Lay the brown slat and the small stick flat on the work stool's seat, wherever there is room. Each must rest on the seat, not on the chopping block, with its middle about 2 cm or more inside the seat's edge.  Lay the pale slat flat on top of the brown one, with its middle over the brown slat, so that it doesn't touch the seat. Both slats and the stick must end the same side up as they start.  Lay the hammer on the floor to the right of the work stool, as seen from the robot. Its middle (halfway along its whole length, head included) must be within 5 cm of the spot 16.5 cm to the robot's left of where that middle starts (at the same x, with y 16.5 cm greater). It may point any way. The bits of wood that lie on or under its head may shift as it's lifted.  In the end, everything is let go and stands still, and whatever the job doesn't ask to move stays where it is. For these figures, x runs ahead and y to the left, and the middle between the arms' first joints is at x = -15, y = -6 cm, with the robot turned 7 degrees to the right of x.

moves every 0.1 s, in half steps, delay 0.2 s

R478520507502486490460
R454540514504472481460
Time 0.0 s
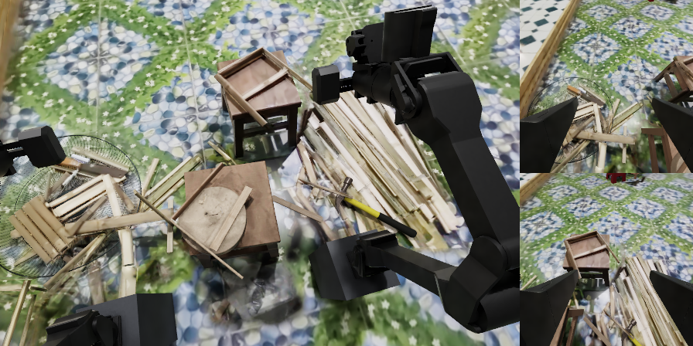C567 R541609353480561576597501525087 L389613313482565574597500524087

R425566522510454467460
R409580528511444460460
R401590531512438456472
R401590529512438456484
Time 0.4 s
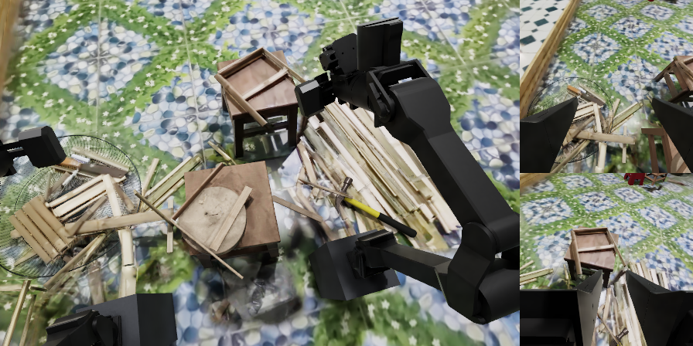C567 R528621357471563572584480551016 L389613313482565574597500524087

R401590529512440458500
R401590529512442458500
R403592529514442458500
R403592529513444460500
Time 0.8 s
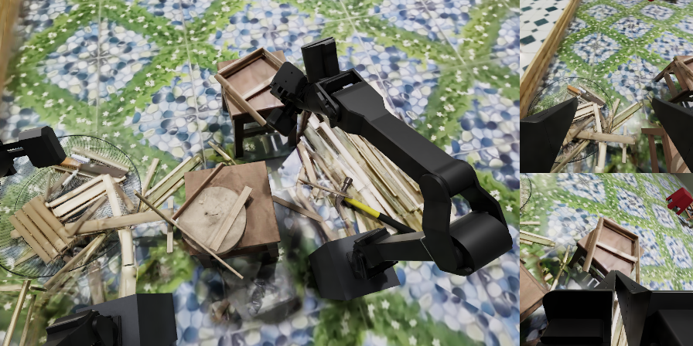C567 R508639362461568562546456577000 L389613313482565574597500524087

R405592528511446461500
R408594526511448461500
R410596525510452463500
R413600523510456465500
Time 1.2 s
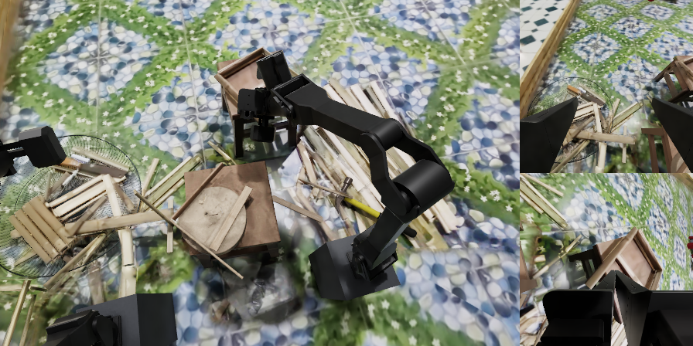C567 R490659367459576551499444583000 L389613313482565574597500524087

R417604520507462471500
R424608517506466473500
R432614511503474476500
R437620506503478480500
